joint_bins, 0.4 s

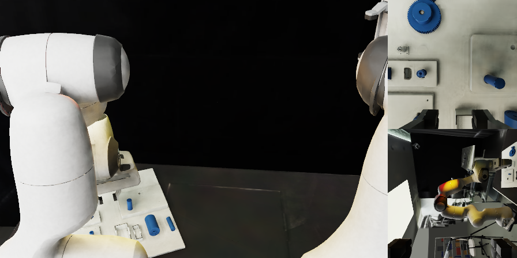R joints 7 6 -44 -95 67 32 17, 401 -310 615, -40 91 -10, 4 -10 -99, 78. L joints 2 10 7 -151 -6 160 36, 424 317 104, 0 -1 -100, 38 -93 1, 32. Camera -387 31 880, 84 3 -54, 4 -100 0

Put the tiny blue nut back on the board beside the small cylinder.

128 128 128 128 128 128 128 255 145 148 122 117 105 159 162 104
